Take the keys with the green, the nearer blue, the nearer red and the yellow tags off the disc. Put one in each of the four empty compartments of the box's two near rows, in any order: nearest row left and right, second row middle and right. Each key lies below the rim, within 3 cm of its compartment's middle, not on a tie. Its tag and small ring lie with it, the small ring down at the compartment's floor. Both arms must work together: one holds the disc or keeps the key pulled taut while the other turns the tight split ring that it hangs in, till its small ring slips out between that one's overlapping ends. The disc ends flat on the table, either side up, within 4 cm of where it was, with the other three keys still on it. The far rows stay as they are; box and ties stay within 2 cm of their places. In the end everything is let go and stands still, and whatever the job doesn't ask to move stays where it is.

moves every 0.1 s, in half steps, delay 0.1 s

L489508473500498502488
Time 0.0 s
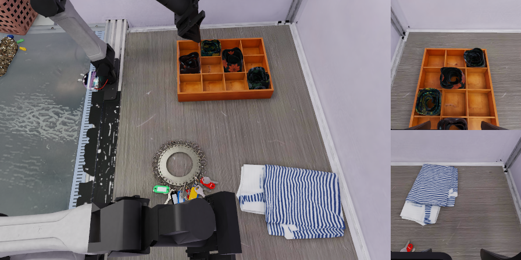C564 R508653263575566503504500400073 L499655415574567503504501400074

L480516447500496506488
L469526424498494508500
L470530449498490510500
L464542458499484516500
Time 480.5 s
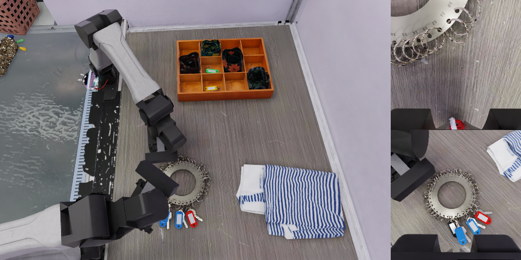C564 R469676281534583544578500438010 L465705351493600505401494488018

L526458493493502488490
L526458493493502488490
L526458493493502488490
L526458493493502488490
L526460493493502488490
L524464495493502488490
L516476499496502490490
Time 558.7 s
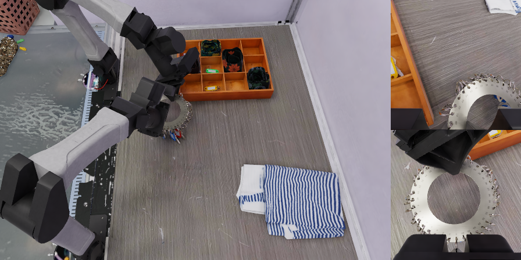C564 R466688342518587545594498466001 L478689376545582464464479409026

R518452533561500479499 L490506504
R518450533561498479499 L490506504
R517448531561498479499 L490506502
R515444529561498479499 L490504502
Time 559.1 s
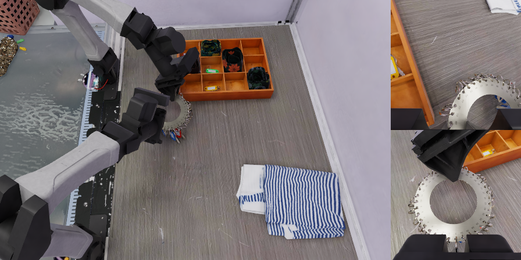C564 R467688342525572564594498466001 L478689376545582464465480409026

R515440529561498479499 L490504502
R515436529563498477499 L490504502
R513432527565498477499 L490504502
R513428527565498475499 L490504502
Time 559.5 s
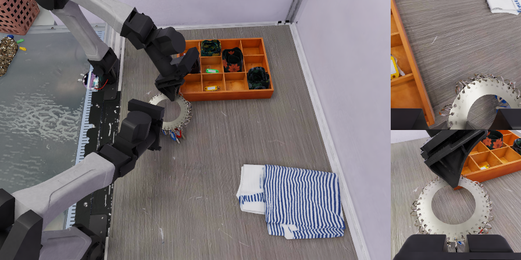C564 R467689342530556577594498466001 L478689376545582465465480409026

R513424527567498475499 L490504502
R513420525567498475499 L492504502
R513414523569498473499 L494504502
R513422519565500475499 L498500502
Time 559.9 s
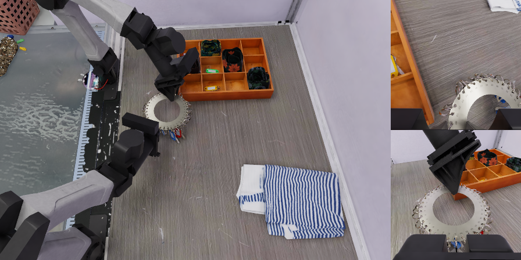C564 R466690342533537587594499465001 L477689376544582464465479409026

R511432515563500475499 L500498502500500500490
R510442510555500479499 L502496500
R508448508547500482499 L504494498
R508454504539500486499 L504492496498500498490
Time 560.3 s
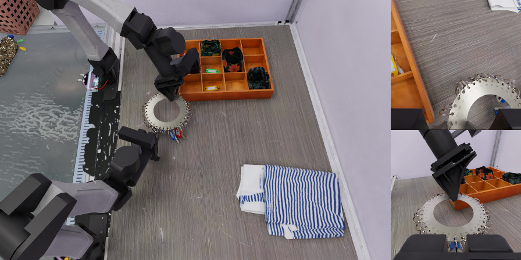C564 R466691343534518592594499465001 L477689376544583465465480409026

R508458502531500489499 L506490494
R506460502526500491499 L508490494
R506466500518500495499 L508488494496500496490
R506472498514500497499 L510486492494500496490
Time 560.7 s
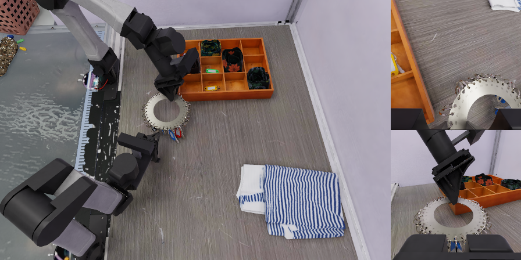C564 R466692343535510593594500465001 L477689376544583465465480409026

R504478498510500498499 L510484492494500496490
R504482496508502498499 L510484490494500494490
R504482496508502498499 L510484490494500494490
R504482496508502498499 L510484490494500494490
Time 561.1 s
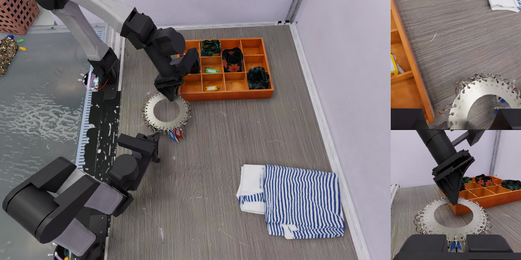C564 R466692343534509593594500466001 L477689376543583465465479409026

R504482498508500498499 L510484490494500494490
R502482498506500498499 L510484490494500494490
R504484498506500498499 L510484490494500496490
R504484498506502498499 L512484493494500496490
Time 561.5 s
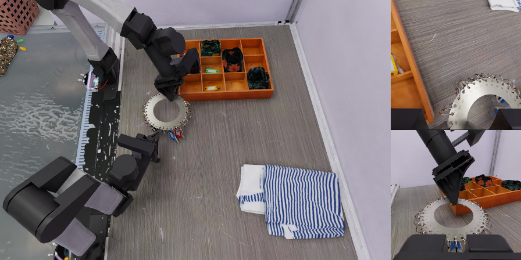C564 R466692343534509593594500465001 L477689376543583464465479409026

R504482498506502498499 L510484492494500496490
R504482498506502498499 L510484490494500494490
R502484498506500498499 L510484490494500494490
R502482498506500498499 L510484490494500496490
R502482498506500498499 L510484490494500496490
R502482498506500498499 L510484490494500494490
R504484498506500498499 L510484490494500494490
R504484498506500498499 L510484490494500496490
R504484498506500498499 L510486492494500496490
R502484498506502498499 L508486492496500496490
R502484498506502500499 L508486492496500496490
R502484498506500500499 L508486492496500496490
R502484498506500500499 L510486492496500496490
R502484498506500498499 L510486492496500496490
R502484498506500498499 L510486492496498496490
R502484498506500498499 L508486494496498496490
R502486498 L508486494496498496490
R502486498 L510488494496498496490
R502486500 L510488494496500496490
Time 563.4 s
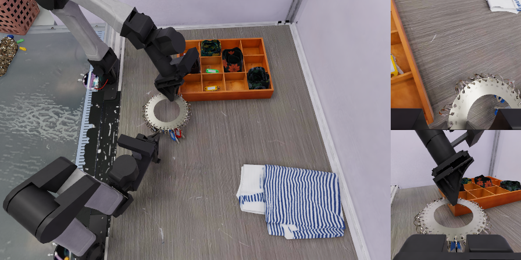C564 R467691343535508593594500465001 L477689376544582464465479409026

R502484498 L508484490494500496490
R502482498 L509484486494502496490
R502480498 L507480480492502498490
R500478496 L505478476490504498490
R502468498508500496499 L503484480492504500490
R502460500510500496499 L497492484496504502490
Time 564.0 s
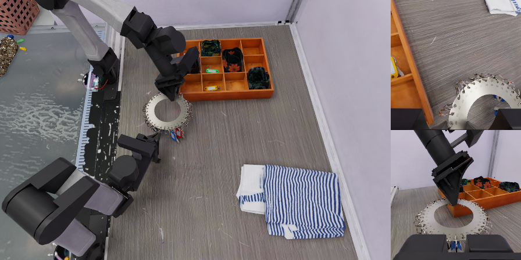C564 R467690343535507593594500465001 L478688375545582464465479409026

R504448502512498493499 L490502490500502504490
R508432506519498489499 L486510495504502508490
R510418508523498485499 L482516501508502510490
R510404510529498481499 L478522509514502511490
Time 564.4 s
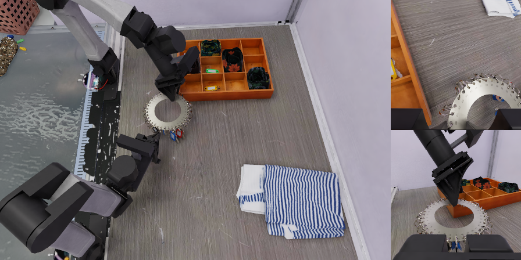C564 R467689342536508593593500464001 L478687375545581463465478409026

R510392510533498478499 L473528513517502515490
R509382512537498474499 L467536518519502517490
R509372512539496472499 L465546522517502519490
R509364512541496470499 L463556524513502523490
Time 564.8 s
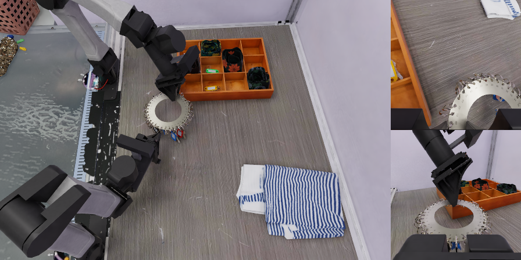C564 R468688341536507593593500464001 L479686374546581464465479409026

R509366512541496470499 L463562522509502524490
R507370512541498470499 L461570522505502526490
R507376512539498472499 L461574522503502526490
R507376512539498472499 L463572522501500524490
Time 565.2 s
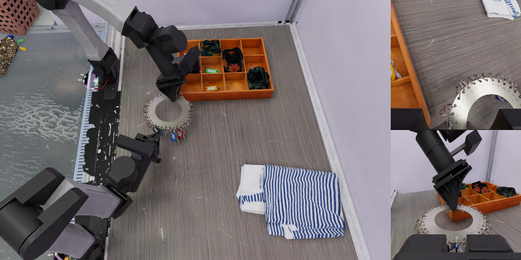C564 R468686341536505593593500464001 L479688374544581462466476409026

R507376512539498472499 L465570520501500522490
R507376512539498472499 L467568518501500520490
R509376512539498472499 L469566519501502520490
R509376512539498472499 L471566519499500520490
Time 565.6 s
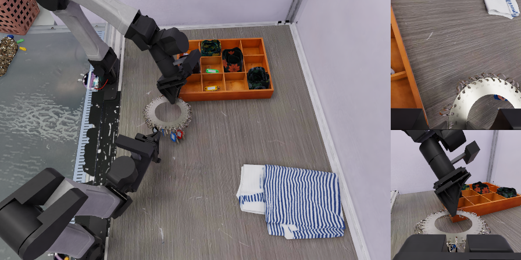C564 R468686341535505593594500465001 L478692374541579455468466411026

R509376512539498472499 L471558519505502518490
R509376512539500472499 L469552519509502514490
R510396510533500478499 L477536513508502510490
R508416508525500483499 L486526509504500506490
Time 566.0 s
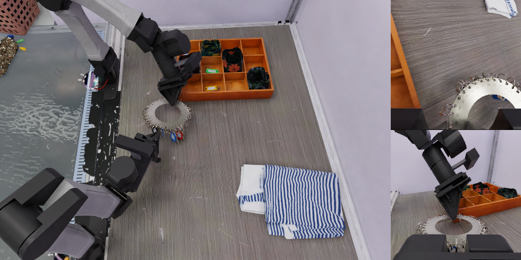C564 R468686342535504594594499465001 L478694374539578451469461413026

R508416508525500483499 L486526509506500508490
R506432506519500489499 L488520505504500506490
R504446506512500493499 L492516504502500504490
R504456504510500494499 L494512502500500502490
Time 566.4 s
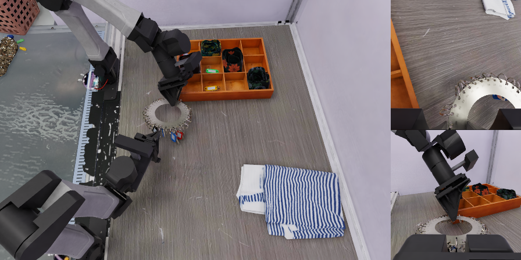C564 R468684341535504593594499465001 L478694373539577450469460414026

R504466504508500496499 L496510500
R504474504506498498499 L498508500500500502490
R502480504502498500499 L500504498498498500490
R500486504500498502499 L502502496
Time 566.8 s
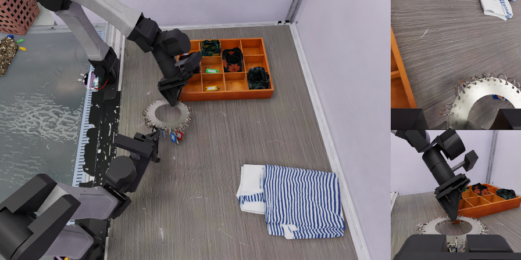C564 R468684341536504593593499464001 L478694373539576449468459415026

R502488504 L502502496496500500490
R500494502498498502499 L504498494
R500498502496498504499 L506494492494500498490
R500498502496498504499 L506494492494500498490
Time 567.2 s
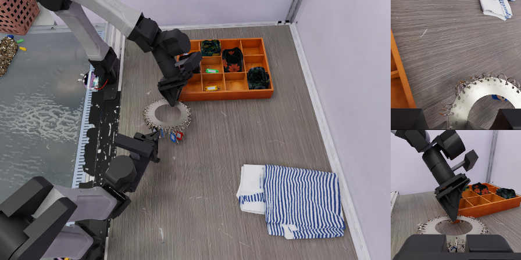C564 R467684341536505593593500464001 L478694373539576448468458415026

L506494492494500498490
R500496502 L504494492494500498490
R500494504 L504496492
R502494504 L504496492
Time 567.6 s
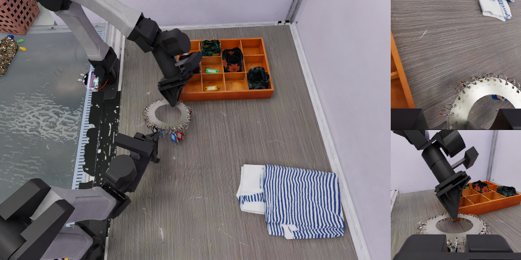C564 R467684341536507593593500464001 L478693373539576448468458415026

R502492504 L502496492
R502492504 L502496492
R502492504 L502496492
R502492504 L502496492
R502492504 L502496492
R500492504 L502496494
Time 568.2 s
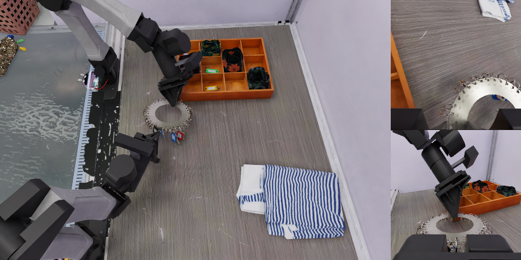C564 R467684341536508593593500464001 L478693372540576448468458415026

R498494504 L500498494
R496494504 L498498494
R496494504 L498498494
R496494504 L498498494
R498494504 L498498494
R498496504 L498498494
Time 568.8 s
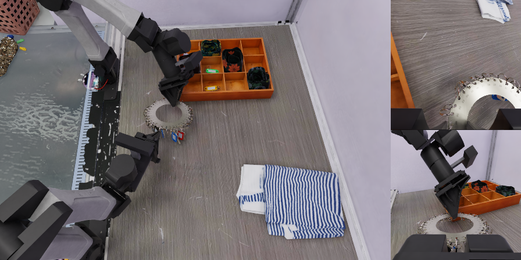C564 R468684340536508593593500464001 L479693372540575448468458415026

R498496504 L498498496
R496496504 L498498496
R496496504 L498500496
R496496504 L498500494
R496496504 L498500494
R496496504 L498498494
R496496504 L498498496
R498496504 L498500496
R496496492502498500514 L498498494
R495496480502498500512 L496500494
R491498474502498500511 L498500496
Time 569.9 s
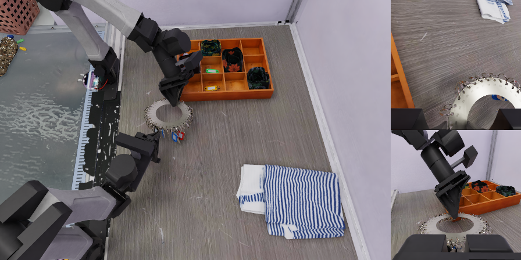C564 R468683341535507593594500465009 L479693372540575447468457415026

R492510464
R491526470486504507500 L496504504504500500490
R495530478477504511500 L496502506508500500490
R499530484465504514500 L496500508512500501490
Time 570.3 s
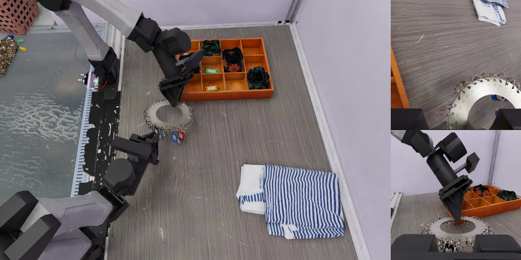C564 R466681338533506594594500467013 L479692371540573445468456416026

R500536490457504518500 L495498512514500501490
R501546488447506520500 L497496514518500499490
R497562480441506523500 L501490518520500497490
R493568476437506525500 L503486520522500495490
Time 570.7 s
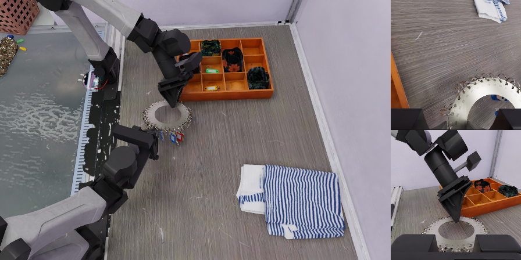C564 R467677339532516593595500467013 L478692371539575446468456416026

R495566472435508523500 L505486520524500495490
R495556472437508521500 L503488522524500495490
R495552474437506521500 L501490524524500495490
R497554472435506521500 L501490526524500495490
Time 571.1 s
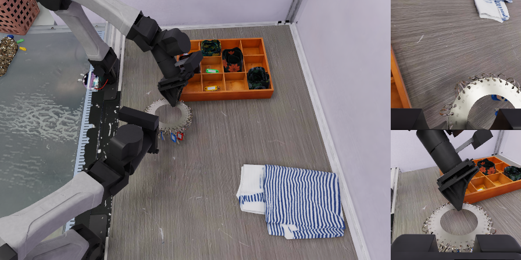C564 R466678340529542586595502467013 L479690371540577451467462414026

R495554470435506521500 L501490526526502495490
R495550470435506519500 L503486524526502495490
R495546470435506519500 L503486524524502495490
R495544472435504517500 L501488526524500495490
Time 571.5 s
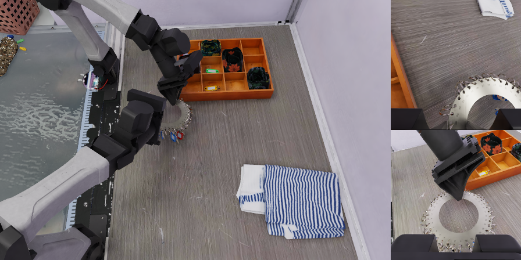C564 R467678342524564573594503467013 L479689372540580455465468412026

R497544472437504517500 L499490526526500495490
R495548472437504517500 L499490526526502495490
R495548472437504515500 L501486526526502495490
R496544468451502512500 L503488526522500495490
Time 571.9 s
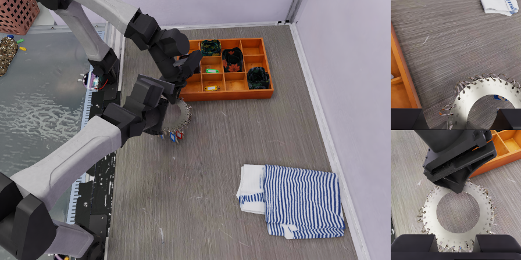C564 R467679344518581556594503466013 L478688373541582460465474410026

R496542468451502512500 L503490524520500495490
R497538468449502512500 L501492524518500497490
R503534478451502510500 L501492522518502497490
R499534476456500508500 L503490520516502497490
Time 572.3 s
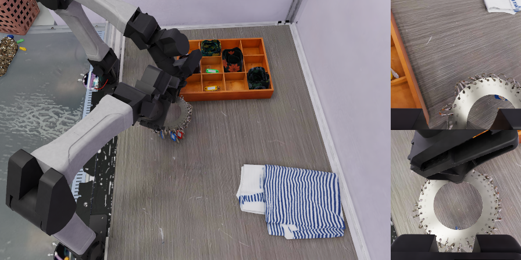C564 R467681344511591540594504465013 L479688373541584464465478409026

R496530468466500504500 L503492518514502497490
R497524468474502501500 L501494518512502497490
R499522474482502499500 L501494518512502497490
R503520482486500497500 L501494518512502497490
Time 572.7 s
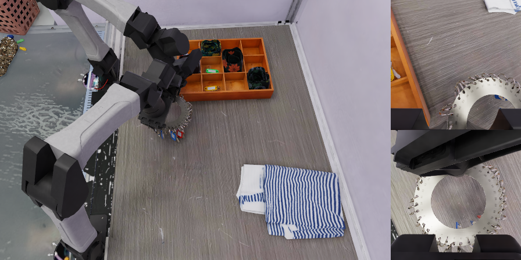C564 R466683342507595529594503465013 L479687374541584464464479409026

R507518488490500498500 L501494518512500497490
R506518490490500496500 L501494518512500497490
R506518492490500496500 L501494518512500497490
R506518492490500496500 L501494518512502497490
R506518492490500496500 L501494516512502497490
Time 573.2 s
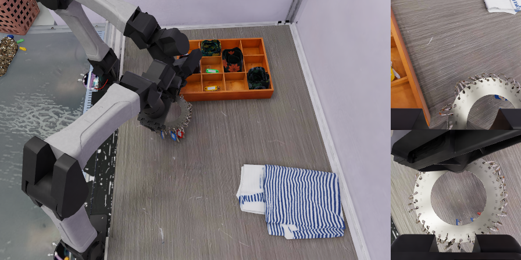C564 R466683341507596528594503465013 L479687374541584464464479409026

R508518492492500496500 L501494514510502498490
R508518492492500496500 L501492512508500496490
R506518494492500498500 L504492510508500496490
R506516494492500498500 L504494510508500496490
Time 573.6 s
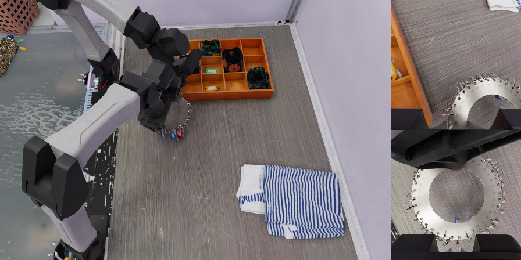C564 R466683341508596527594502465013 L479687375541584466464481409026

R506516494492500498500 L502494510508502498490
R506514494494500498500 L502494510508502498490
R506514496494500498500 L502494510508502498490
R506514496494500498500 L504494510506500498490
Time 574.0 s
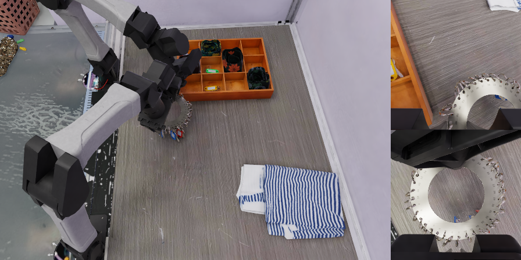C564 R466683341507596526594502465013 L479687375541585466464481409026

R506514496494500498500 L504494510506500498490
R506514496494500498500 L504494510508502498490
R506514496494500498500 L504494510508502496490
R504512496 L502496510508502496490
R504506496 L502496510506500498490
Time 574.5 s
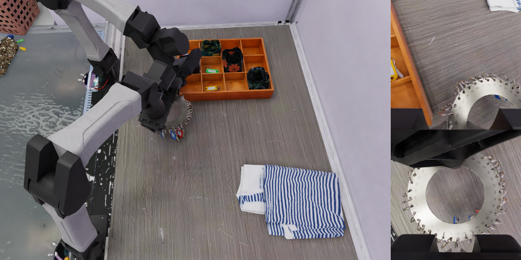C564 R466685341508597525594502465013 L479687375541584466464481409026

L502496510506500498490
L502496510506502498490
L502496510506502498490
R500504500 L502496510506502498490
R500506502 L502496510506502498490
R500508504 L502496510506502498490
